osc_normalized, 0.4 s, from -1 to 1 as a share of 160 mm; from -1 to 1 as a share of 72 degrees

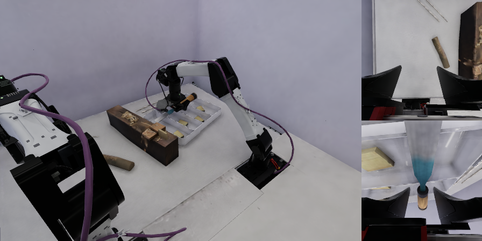R 487 -256 49, 14 -11 -98, 97 21 11, 62. L 327 342 216, 66 -5 -75, 10 -98 15, 93. Camera -251 274 633, 65 -47 -60, -59 -81 0

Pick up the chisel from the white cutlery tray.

[-0.002, -0.001, 0.006, 0.000, 0.000, 0.000, -0.34, 0.000, 0.000, 0.000, 0.000, 0.000, 0.000, -1.00]
